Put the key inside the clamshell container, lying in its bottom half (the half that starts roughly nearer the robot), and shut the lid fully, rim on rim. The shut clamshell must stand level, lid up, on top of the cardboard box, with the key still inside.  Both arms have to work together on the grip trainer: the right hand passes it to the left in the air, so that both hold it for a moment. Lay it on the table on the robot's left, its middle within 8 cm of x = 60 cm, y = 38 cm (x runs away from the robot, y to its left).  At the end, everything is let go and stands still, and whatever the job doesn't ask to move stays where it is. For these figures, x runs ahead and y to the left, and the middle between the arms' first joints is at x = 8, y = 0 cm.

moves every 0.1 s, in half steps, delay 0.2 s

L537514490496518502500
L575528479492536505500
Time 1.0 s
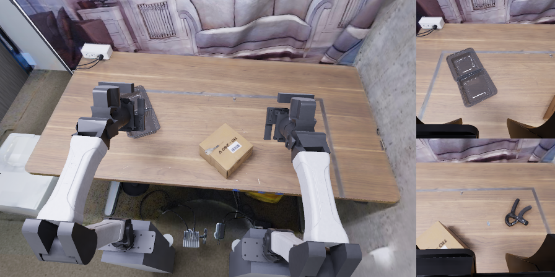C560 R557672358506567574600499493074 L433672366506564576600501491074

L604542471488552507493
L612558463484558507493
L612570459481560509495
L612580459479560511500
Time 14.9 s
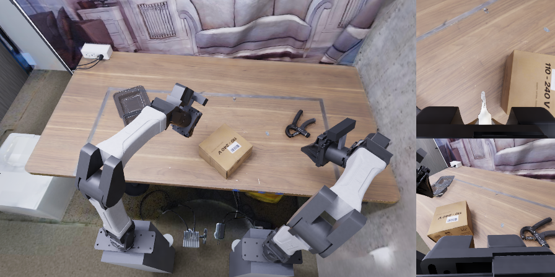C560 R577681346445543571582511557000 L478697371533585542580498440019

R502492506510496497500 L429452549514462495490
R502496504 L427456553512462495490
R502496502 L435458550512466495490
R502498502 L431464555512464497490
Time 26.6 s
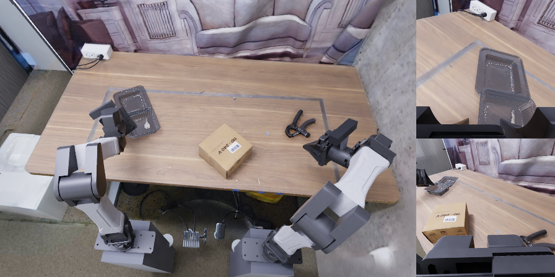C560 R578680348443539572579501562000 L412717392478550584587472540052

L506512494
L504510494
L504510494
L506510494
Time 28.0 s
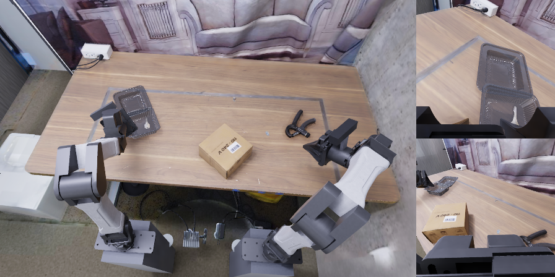C560 R578680348443539572579501562000 L413719391478552583587473540052

L504506498
L504506498
L504504498
L504504498
L504504498
L504504498
L504504498
L502504498
L502504498
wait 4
L500500500500500500460
L500500500500500500460
L500500500500500500463
L500500500500500500485
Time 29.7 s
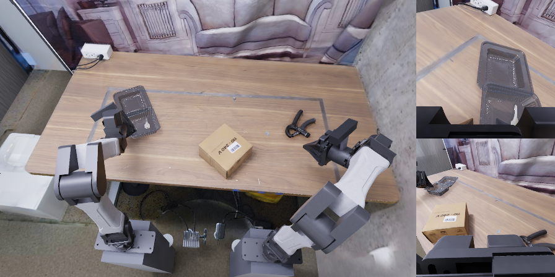C560 R578680347443539572579501562000 L413719390478552582587473540027

hold
hold
hold
R496508502502500502500 L500470498
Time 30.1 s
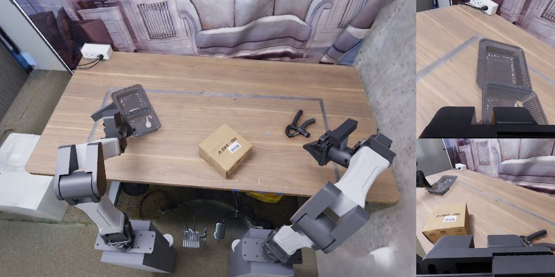C560 R578680347443539572579501562000 L413719391479552583587472540001

R494514502 L502440496
R492520501502498504500 L502418502
R484526497501498508500 L499390514512500503499
R482528499505498510500 L498368524518500503500
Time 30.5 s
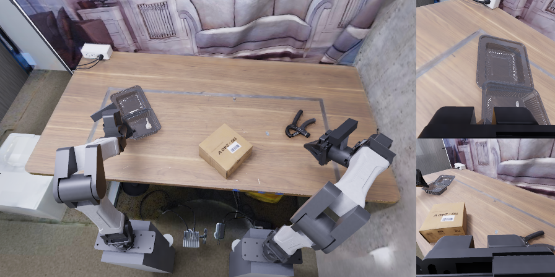C560 R579681348443538573579499562000 L413719387479558579587474542001

R480528499505498510500 L496362526520500503500
R478524499505498512500 L496350530524500504500
R478522501505498512500 L498348526522500503500
R478518499505498512500 L497358522520500503500
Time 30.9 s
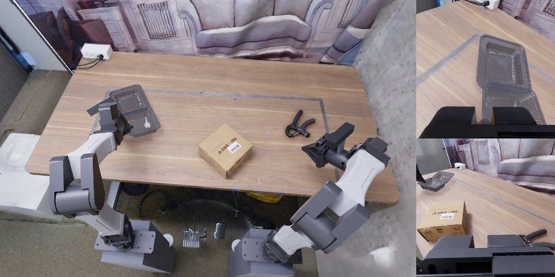C560 R578685348443537573579499562000 L414709386480560577587475542001

R474522498505498512500 L511360521522504503500
R474526500507498512500 L525362516522510503500
R472526498507498514500 L553386511520522503500
R470522498505498514500 L571406507520534503500
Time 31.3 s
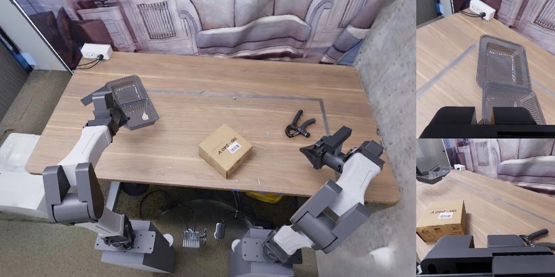C560 R578689349443534574579499561000 L415696387480560578588475541001

R472514498505496514500 L569428506518534501500
R470514498505496514500 L574440501516538499500
R470518498507496512500 L580444497516540499500
R470520496505496512500 L576448495514538499500
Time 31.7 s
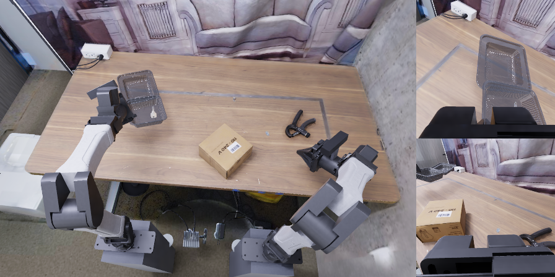C560 R577693349442531576579499561000 L424690386491558581592474528001

R470518496503496514500 L580454493514540499500
R472518498505496512500 L584460490512540499500
R470518498505496514500 L575462489512536499500
R468522496503496514500 L579462487512540499500
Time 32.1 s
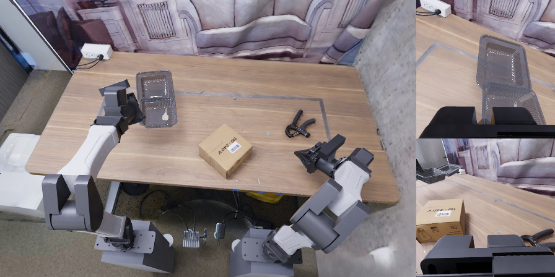C560 R576696350442527577579498561000 L438689386509557582596472508001

R468524494503496516500 L581462487512540499500
R468520494501496516500 L575464489512538499500
R468522494501494516500 L579464489512540499500
R468524496501494516500 L582466491510540497500
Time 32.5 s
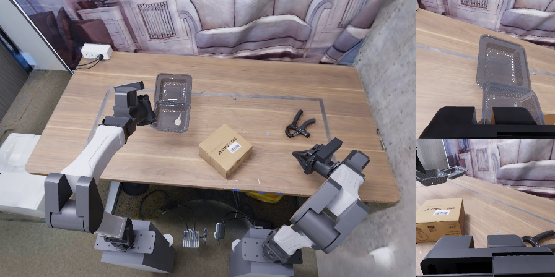C560 R575699351442524578579497561000 L449689384523556579596472492001

R470524494501494514500 L576466495510538497500
R468526494499496516500 L580468497510540497500
R468526496501496516500 L584464500512540497500
R466524494497496518500 L578462501512538497500
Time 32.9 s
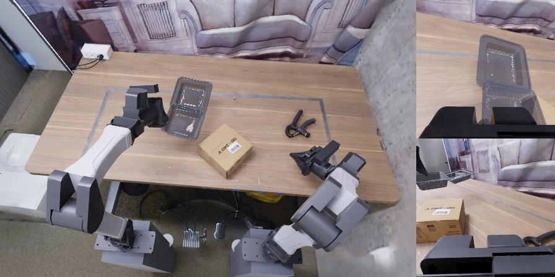C560 R574702351441521578579496561000 L461689381539556573592471474001

R461526491493494520500 L582460501512540495500
R463524492495494518500 L584462500512540495500
R466522494497494516500 L578462501512538495500
R466524494495494516500 L582464497510540495500
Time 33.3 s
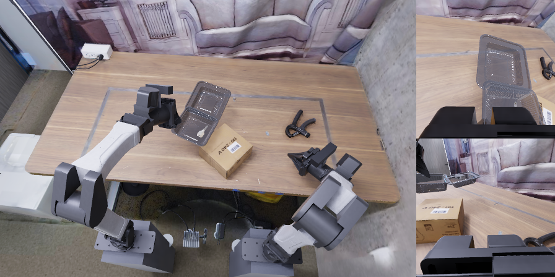C560 R573705353441518579579495561000 L473690379552556564585471457001

R464524494493494516500 L586462498510540495500
R466522494493494514500 L578462501512538495500
R466522494491496515500 L582462499512540495500
R466524496493496513500 L584464496512542495500
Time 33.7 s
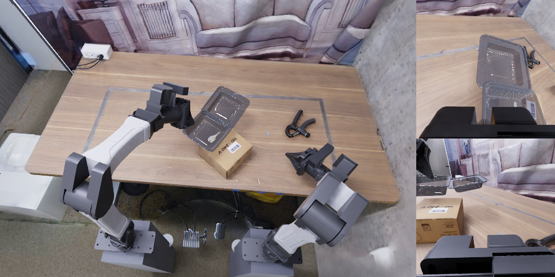C560 R571707354440516578579495561000 L486690377564556553575469441001

R468524496491496513500 L578462499512538493500
R468528496489498513500 L576474497512534493500
R472526500491498511500 L568484500512530493500
R474526498489500511500 L554484504512524493500
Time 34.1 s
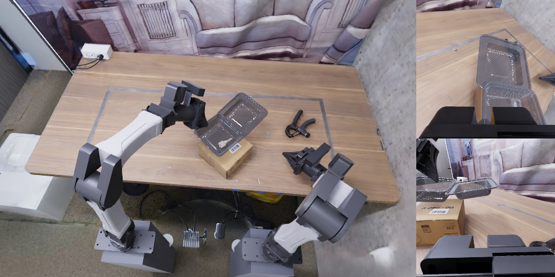C560 R569708356439515578578496562000 L498690375573556539562469428001

R474526498489500511500 L539492507512516493500
R476524498491500509500 L527490512512508493500
R476524498491500509500 L523492513512504493500
R478524495491500509500 L518504507508504495500
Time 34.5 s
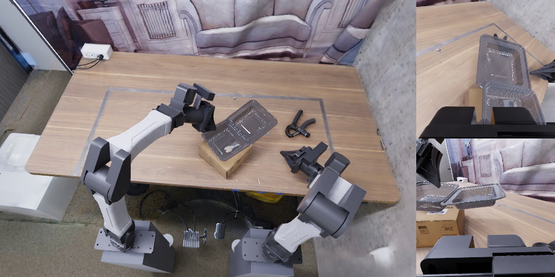C560 R568710358439514578578496562000 L505694374577555532555469422001

R480522493490500507500 L510510501
R480522493490498507500 L504516500
R480520495492498505500 L504514502
R478520497494498504500 L504512504
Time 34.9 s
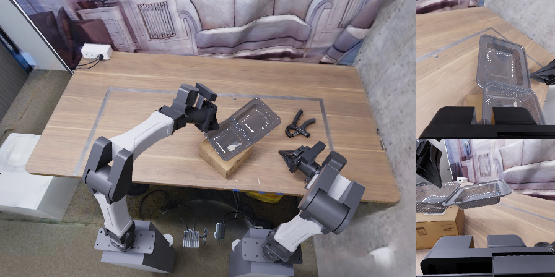C560 R567711359439514578578498562000 L507694375578553533553471420001

R480518499494498504500 L504514504
R480520497492500507500 L504514502
R482520493492500507500 L502510502
R483516491492500505500 L502506502
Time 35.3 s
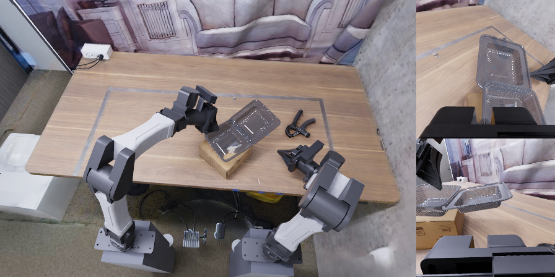C560 R566712360438515577578498562000 L507697375579553533553471420001

R483516489492498505500 L502504500
R483514489494498504500 L502504502
R483512491 L502504502
R483512491 L502504502
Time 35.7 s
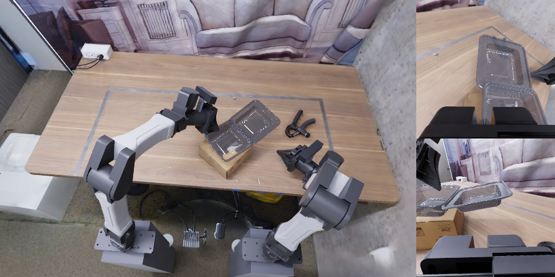C560 R566713360439515578578500562000 L507697375579552533553471420001

R483512491 L502504502
R483514489496498504500 L502504502
R483514489496498504500 L502504500
R483514489494498504500
